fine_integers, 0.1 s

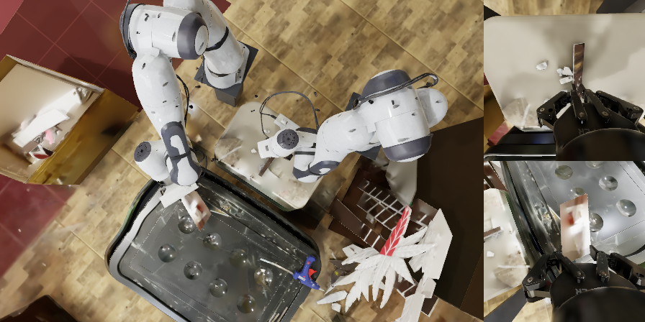R 527 -226 81, 25 41 -88, 84 -54 -1, 66. L 216 28 -11, 1 0 -100, 16 99 0, 16. Camera 417 -38 1396, -7 -4 -100, -42 91 0
52739,-22551,8129,-24827,-13551,-6227,6614,21564,2819,-1123,2449,31197,-56,1556

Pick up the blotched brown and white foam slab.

49777,-23895,7961,-22336,-16605,-5556,2582,20985,-790,-1307,2391,31231,-60,0
